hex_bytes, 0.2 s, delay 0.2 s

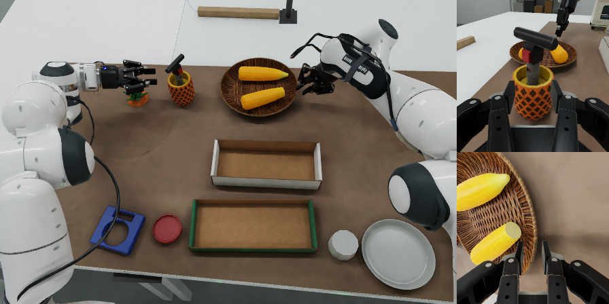R 195 881 782, -52 83 19, 78 56 -29, 26. L -300 811 802, 94 26 21, 22 -1 -98, 48. Camera 949, -5 85 52, 100 6 0

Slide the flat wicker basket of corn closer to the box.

8068088A7805808800B338038048E4800800800748
